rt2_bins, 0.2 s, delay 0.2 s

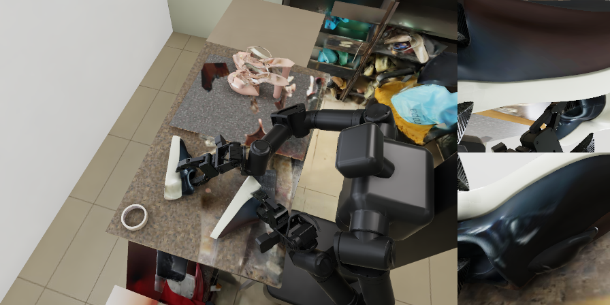R 641 104 65, 76 40 -51, -57 3 -82, 73. L 344 95 72, 74 -47 -48, 34 -36 87, 62. Camera 297 515 1101, 17 -49 -86, -94 -33 0

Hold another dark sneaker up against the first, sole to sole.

0 129 128 128 128 128 128 59 128 127 128 128 128 128 90
